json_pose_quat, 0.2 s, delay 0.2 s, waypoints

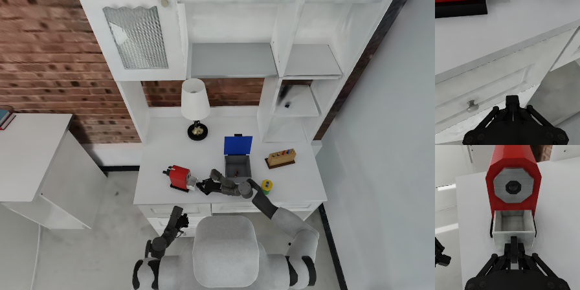R 448 100 42, 30 89 -35, 95 -32 -1, 9. L 323 174 -58, 74 -35 -58, -43 -90 0, 0. Camera -96 25 1195, 57 -2 -82, -2 -100 1
{"right": {"position": [0.448, 0.100, 0.042], "rotation": [0.335, -0.667, -0.477, -0.463], "gripper": 0.009}, "left": {"position": [0.323, 0.174, -0.058], "rotation": [0.100, 0.866, -0.195, 0.450], "gripper": 0.000}}

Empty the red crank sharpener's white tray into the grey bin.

{"right": {"position": [0.458, 0.129, 0.042], "rotation": [0.334, -0.667, -0.477, -0.464], "gripper": 0.017}, "left": {"position": [0.322, 0.173, -0.058], "rotation": [0.100, 0.866, -0.196, 0.449]}}
